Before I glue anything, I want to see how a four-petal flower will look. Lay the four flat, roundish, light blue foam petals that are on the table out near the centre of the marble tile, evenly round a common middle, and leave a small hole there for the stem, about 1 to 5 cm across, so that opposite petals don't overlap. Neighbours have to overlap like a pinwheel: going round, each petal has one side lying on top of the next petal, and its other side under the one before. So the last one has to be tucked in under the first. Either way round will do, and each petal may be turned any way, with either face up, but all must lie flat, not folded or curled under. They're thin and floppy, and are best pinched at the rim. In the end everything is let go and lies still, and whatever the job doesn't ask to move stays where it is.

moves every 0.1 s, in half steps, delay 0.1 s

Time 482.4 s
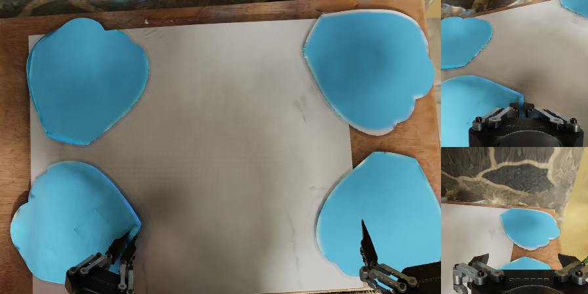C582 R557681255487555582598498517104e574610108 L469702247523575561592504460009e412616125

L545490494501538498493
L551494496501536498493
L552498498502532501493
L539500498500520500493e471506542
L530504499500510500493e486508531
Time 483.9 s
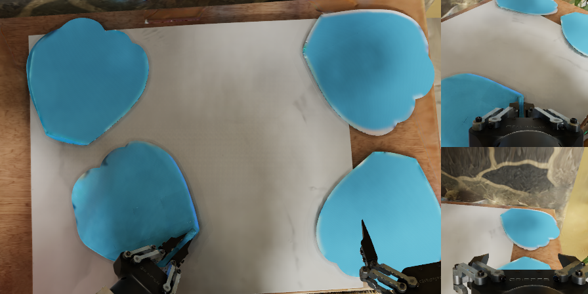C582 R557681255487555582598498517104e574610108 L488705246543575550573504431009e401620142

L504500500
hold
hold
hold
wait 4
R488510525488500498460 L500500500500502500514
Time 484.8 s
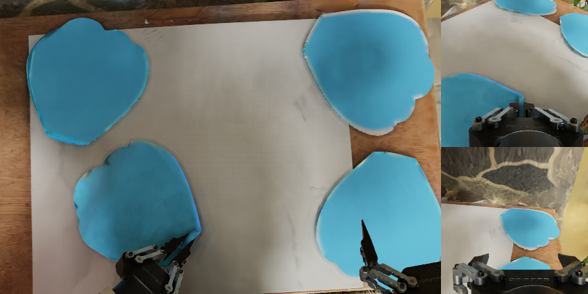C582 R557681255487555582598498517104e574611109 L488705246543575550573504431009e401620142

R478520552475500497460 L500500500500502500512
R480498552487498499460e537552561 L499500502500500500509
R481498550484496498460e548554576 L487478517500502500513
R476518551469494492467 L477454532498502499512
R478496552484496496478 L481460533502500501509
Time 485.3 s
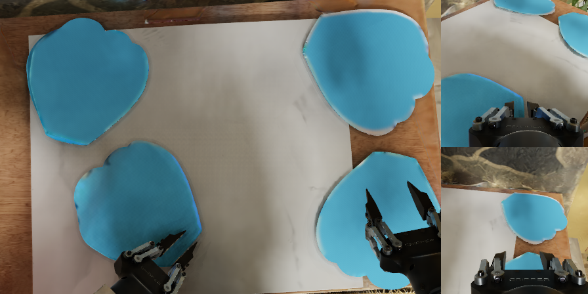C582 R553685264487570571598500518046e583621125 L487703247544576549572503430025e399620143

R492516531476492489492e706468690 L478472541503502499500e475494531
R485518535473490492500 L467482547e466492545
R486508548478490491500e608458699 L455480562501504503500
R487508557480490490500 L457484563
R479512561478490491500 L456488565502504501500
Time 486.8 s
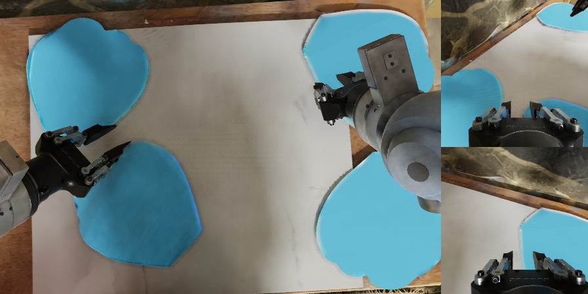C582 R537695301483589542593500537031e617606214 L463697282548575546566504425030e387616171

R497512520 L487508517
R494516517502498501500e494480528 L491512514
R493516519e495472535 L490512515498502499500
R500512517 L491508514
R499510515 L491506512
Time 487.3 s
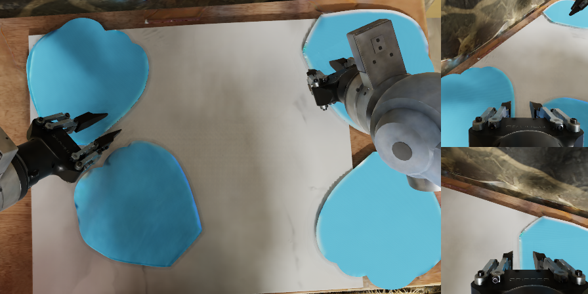C582 R536698306483589542592500539031e615602222 L460699287548575545566504425030e386616175

R494510511500498500500e495480524 L495508509
R495510513e496474528 L495508509e494492517
R499508515 L494506511e491490518
R498508510 L493504508
R499504504e499486513 L497502503
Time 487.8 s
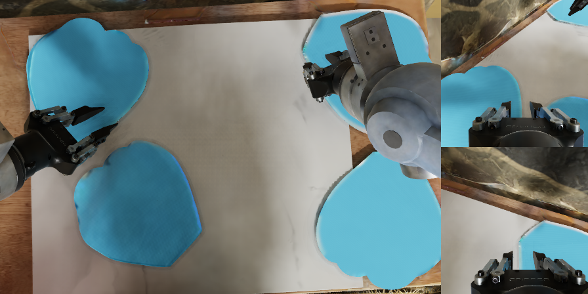C582 R535701309482589542592500539031e614599227 L459701289548575545566504425030e386615178

Re503484510
hold
hold
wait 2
R500512500 L500510500
R499520502 L500520500
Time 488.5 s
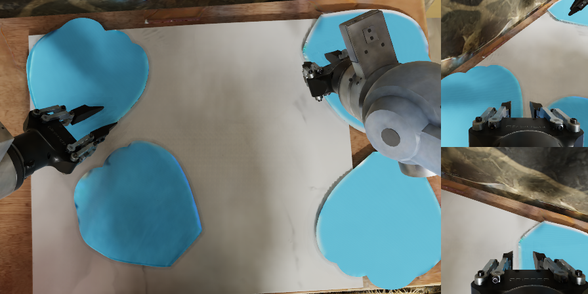C582 R534701309482589542592500539031e613598228 L458701289548575545566504425030e386615178

R500524500 L500522500
R501520498e494490515 L500518500
R500514500e495484518 L500512500
R501512503 L500514500
R499512504 L500514500
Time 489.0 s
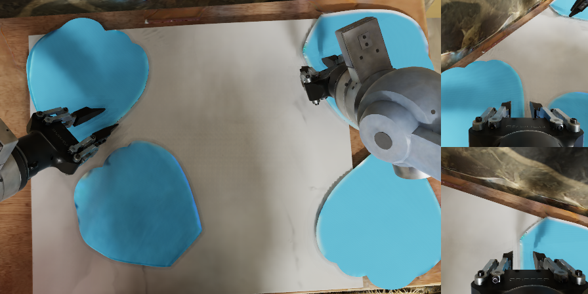C582 R534706309482589542592500539031e612597230 L458705289548575545566503425030e387616179

R500516500 L501516498
R500514500 L501512498
R503508499502500501470e498488510 L502506501500502500470
R500502500502500501470e501486509 L502502501502502501470
R501500498500500500480 L503502499499500502480
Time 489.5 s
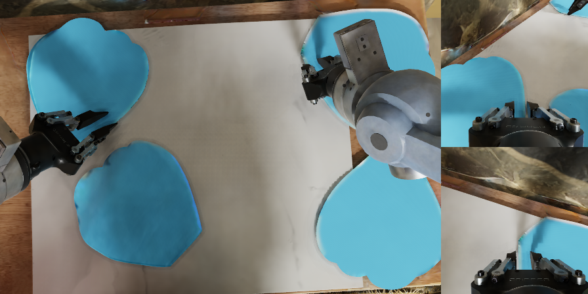C582 R534708310482588543592500539015e610597231 L458707289548575545565504424015e388617179

R501500498500500500493 L501500498499500502493
R501500498500500500493 L503500499500500500493
R503500499500500500493 L503500499500500500493
R502500501
hold
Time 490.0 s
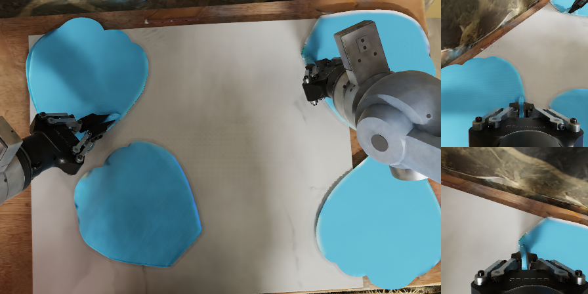C582 R534708309482588543592500539009e611596232 L458707289548575545565504424009e387617179

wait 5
L508476497
L515450493
L538444484503496499493
L552454475503494499493
L557472468
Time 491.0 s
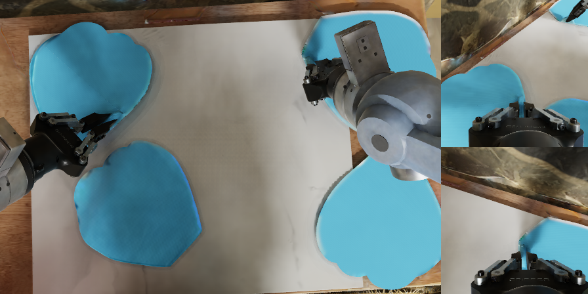C582 R534708309482588543592500539009e611596232 L462700287546576547567505426009e387616177

L553482473499492497493
L550492474501488498493
L546496475500494496493e505506491
L536504479499496497493e499500502
L529508485
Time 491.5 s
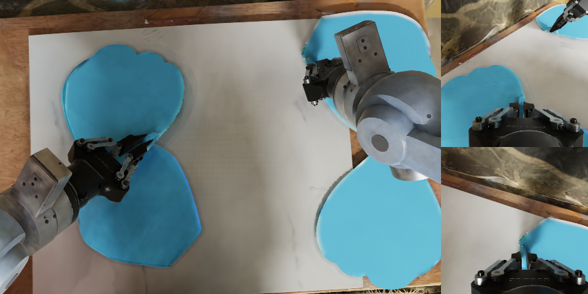C582 R534708309482588543592500539009e611596232 L474698281544575549572504431009e390620172

L532504484
L519510488
L512516492
L514518490e498498512
L509516493e492492516
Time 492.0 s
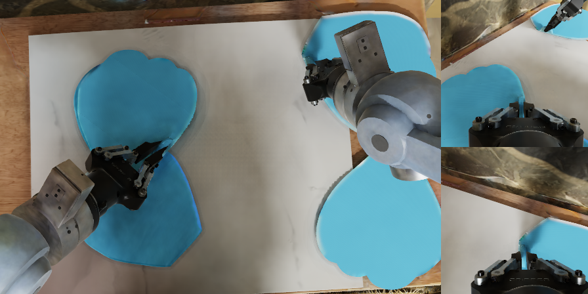C582 R534708309482588543592500539009e611596232 L479700278544575550572504431009e391621172

L503512497
L500512500
L500516500
L501516503
L501512503e494494517
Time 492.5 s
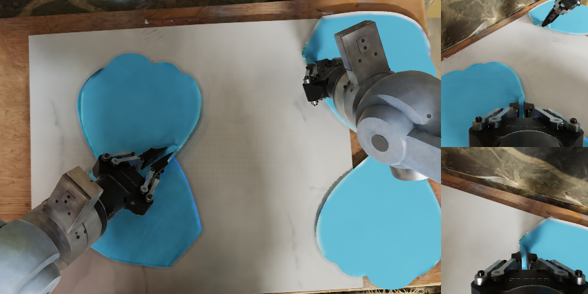C582 R534708309482588543592500539009e611596232 L481704277544575549572503431009e391621174

L501506503e492492516
hold
hold
hold
L497500503
hold
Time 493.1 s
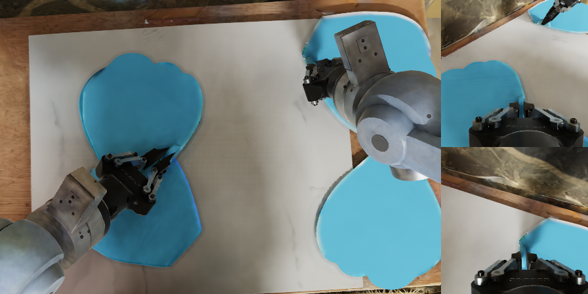C582 R534708309482588543592500539009e611596232 L481705277544575550572504431009e390620175

hold
hold
hold
R488474498 L500500500500500500514
R476446495500502500493 L500500500500500500512
R450446492500508500493 L505480487500498500520
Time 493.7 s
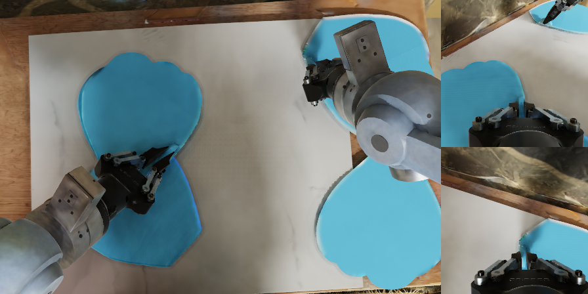C582 R533706309483589543592499538009e610596232 L481705277544575550572504431014e390620175

R431460489500512500493 L507462475500498500513
R424474482499512502493 L512452468500500500509e474474494
R427488483499510502493 L513462454e474470490
R429496484499508502493 L520474437
R425500482499506502493e449522521 L525480422
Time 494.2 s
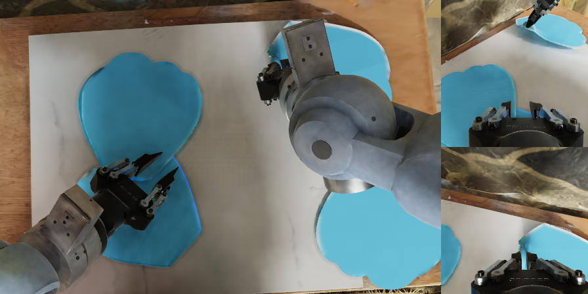C582 R518698306487589545596499529009e603599236 L482697270542575551573505432030e386615173

R429502484 L524492419499500497500
R431502484500502500493 L524498421
R432502483500504500493 L522506419498498499500
R428504481 L519520428e496492481
R427502483 L520532437e501498487
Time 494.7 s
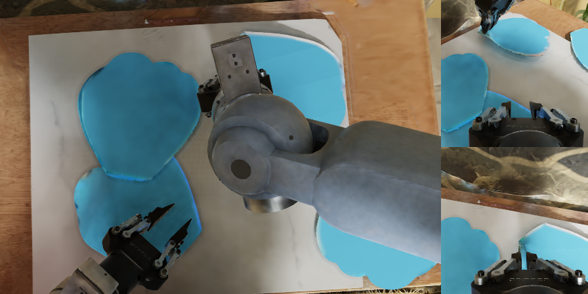C582 R500698302489588545597499526009e590605241 L487696252542575551574504433030e384612164

R453502489 L509530459
R461504490e465524495 L503516480
R465508491e464526493 L500504496
R466508489
R477514493
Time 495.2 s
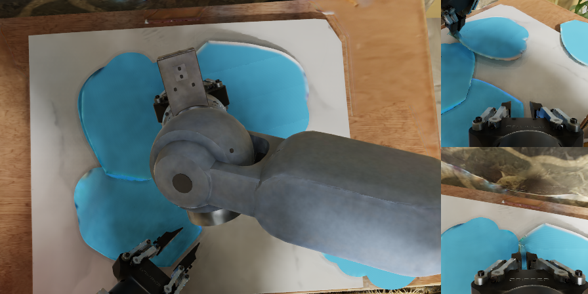C582 R487698299488588545597500525009e580610241 L488700246542575551574504433030e384612163

R484518498
R482518495 Le496498511
R489514496 Le494496515
R495514496
R497514497
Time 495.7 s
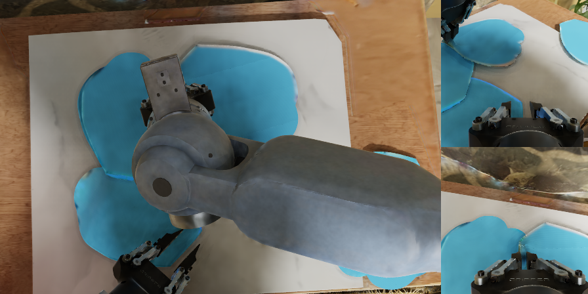C582 R484702299488588545597500525009e575612241 L488700245542575551574504433030e383611164

R497516497
R496516499
R497516497
R497510497
R499504497
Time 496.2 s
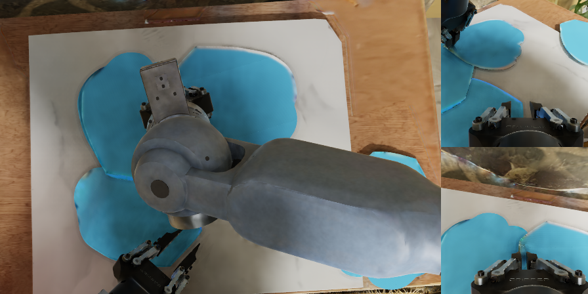C582 R483705299489588545597500525009e574613241 L488700246542575551574504433030e383611164

hold
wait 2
R499500497500500500514 L500518500
R499500497500500500512 L500538500
R523484491500500500520 L500540500
R544466485500498500513 L500530500
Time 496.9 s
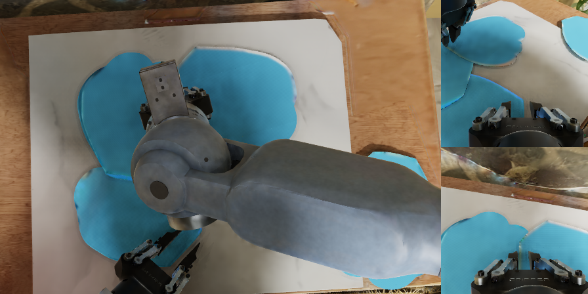C582 R484705298489588545597500525019e575613240 L488705246542575551574504433030e384612165

R541468488500498500508 L502516501
R540474485 L501508498500500500470
R552480477499496502500 L503502499500500500470
R569484475500494500500 L503500499500500500480
R541488483e547496477 L503500499500500500493
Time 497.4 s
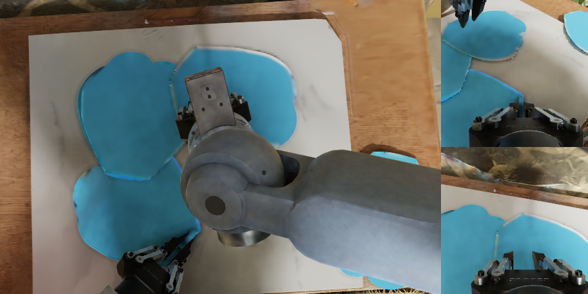C582 R497699294488588545596500527029e589609238 L488708246542575551575504433009e385614165

R537490482e542498475 L503500499500500500493
R552492477497496501500 L503500499500500500493
R573494476
R545494483
R539494481500496500500
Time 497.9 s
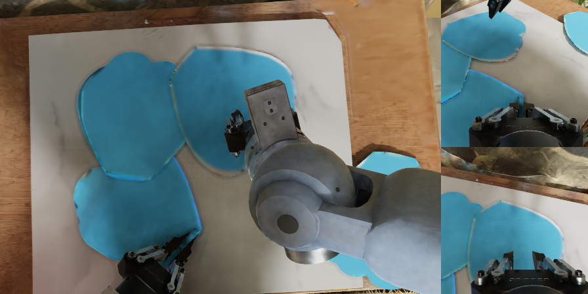C582 R511697290487589544596500529029e603606231 L488708246542575551575504433009e386614165

R552494477502494501500
R576496475
R544498480498496499500
R539498481
R553498479500496500500
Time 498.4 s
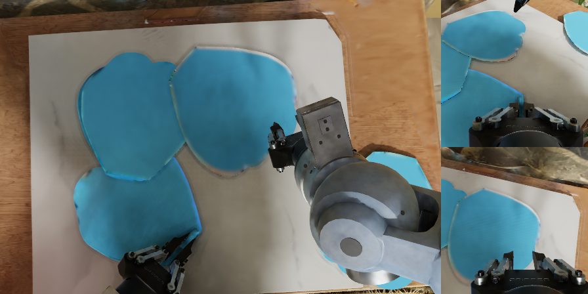C582 R523697285485589544595500533029e615600225 L488708246542575551575504433009e386614165

R575500477501496498500 Le496496509
R546500481 Le496496511
R544500480500496500500
R552500477
R576504473498498499500
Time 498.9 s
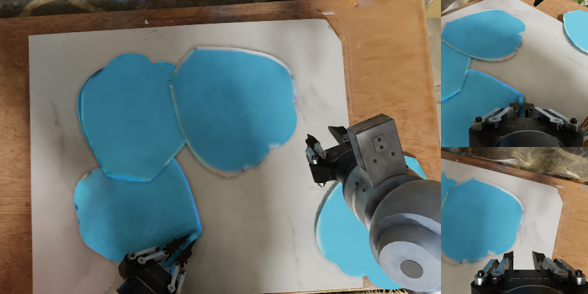C582 R537696281483588544593500536029e624593217 L488708245542575551574504433009e385614165

R543502482
R545502483500498500500
R553504479500496500500
R576508473499496497500
R548504482
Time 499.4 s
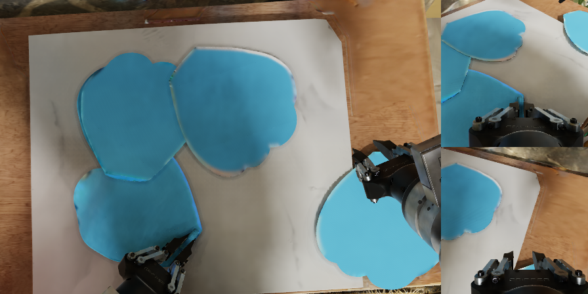C582 R552697276482588543592500538029e633585207 L488708246542575551575504433009e385614166

R548506482
R549506482499496502500
R562512479
R551508485e514484464
R528506489e507494477
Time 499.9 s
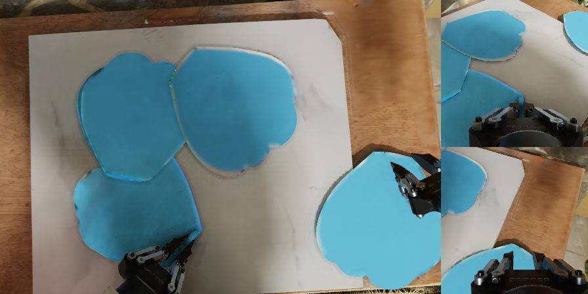C582 R564699272481588542591500541029e638579199 L488708246542575551575504433009e385614166

R522508493501498498500
R519510494
R526512493
R522510493
R517508494
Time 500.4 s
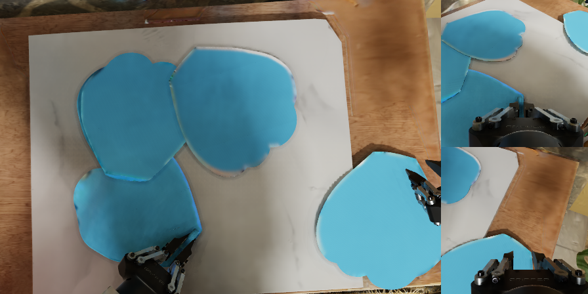C582 R570700270481588543591500542029e639577195 L488708246542575551575504433009e385614166

R515508495
R515508493
R517506496500498500500
R512506496
R509504499
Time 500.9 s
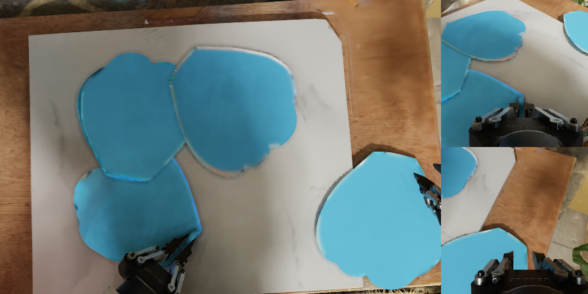C582 R573702269480588542590500543029e640576194 L488708246542575551575504433009e385614166

hold
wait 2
R503514499
R503524499
R501524496
R501518498
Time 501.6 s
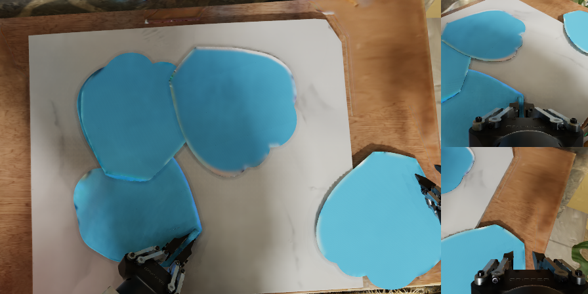C582 R574705269480588543590499543029e639577195 L488708246542575551575504433009e385614166

R500518500
R498518499
R501514498
R501514498
R500516500
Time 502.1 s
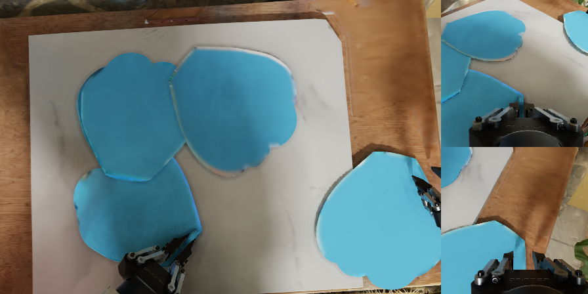C582 R574709268481588543590499543029e638579196 L488708246542575551575504433009e385614166

R498512499
R501506498500500500471
R500502500500500500471
R498502499500500500480
R498500499500498500492
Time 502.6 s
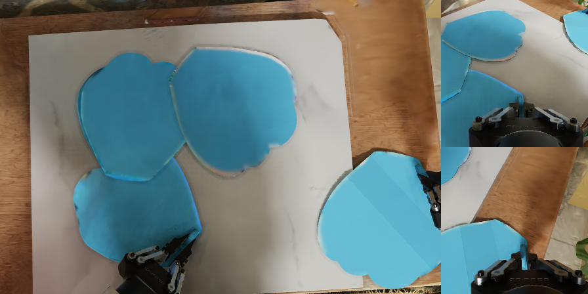C582 R574711268481588543590499543009e638580196 L488708246542575551575504433009e385614166

R498500499500498500492
R500500500500500500492
hold
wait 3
R491472501 L497482501
R484444503 L495462502
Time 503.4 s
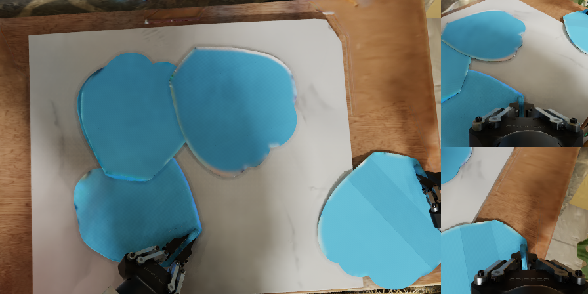C582 R574710268480589542590499543009e638580197 L488707246542575551575504433009e385613166

R457438512 L495454507
R437450514501496503492 L496458505
R429460512 L494464504
R431476512 L495466502
R426490515 L497468503
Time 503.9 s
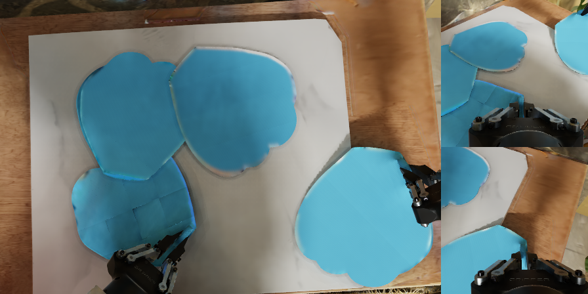C582 R563699270480589542590499544009e638580198 L487698247542575551575504433009e381609166

R423496511500496500492 L497470503
R427496513 L497482503
R425496512e471546532 L497494501
R427496513e470544529 L501500498
R426504508 Le495494513
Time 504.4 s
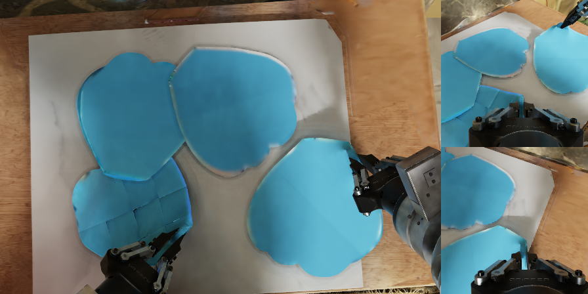C582 R545698273480589542589499545009e631589207 L486694248542575551575504433009e380607167

R428508509499498502492 Le494494515
R438506506
R445512509
R441518508
R440518505
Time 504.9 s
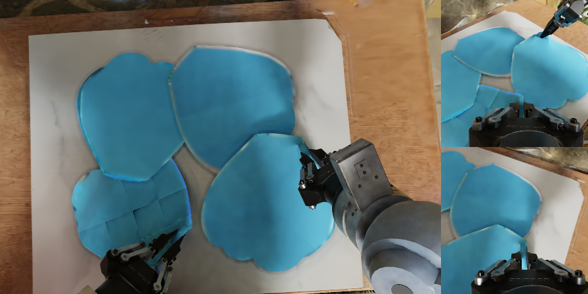C582 R528700275479588541589500546009e622599216 L486694247542575551575504433009e379606168

R450516507
R466520506e469514527 L503514497
R475526503e474510524 L507528494e507512509
R490518503 L507536492e510516508
R499506502 L506532496
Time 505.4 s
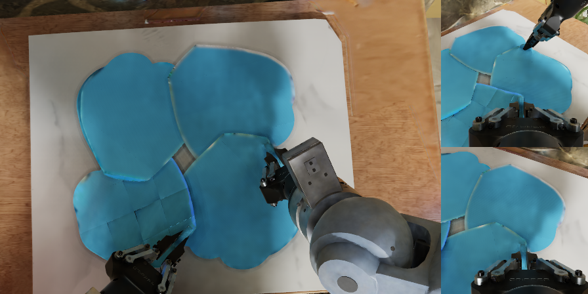C582 R518705276478589541589500546009e614604222 L487696246542575551575503433009e380607169

L503526497
L501518498
L501516498
Re499490513 L503516499
Re499488515 L503518499
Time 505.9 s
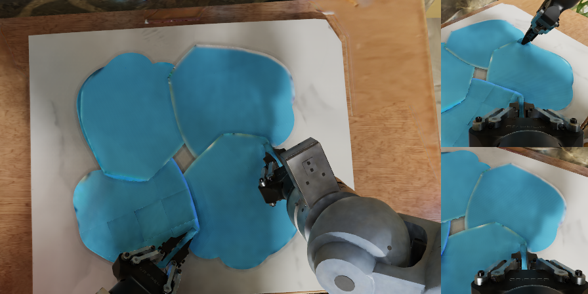C582 R518706276479589541589500546009e613605222 L488701246542575551575504434009e382610169

L501518498
L501516498
L501510498
L500504500
hold
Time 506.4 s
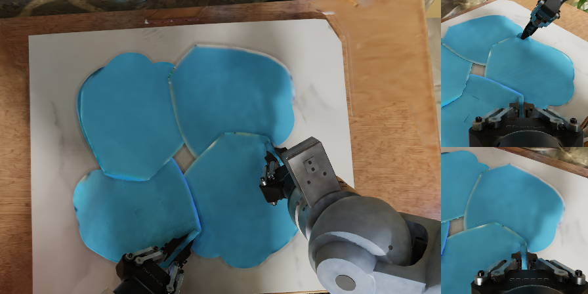C582 R518706276479589541589500546009e613603223 L488704246542575551575504434009e383611169

hold
hold
hold
hold
hold
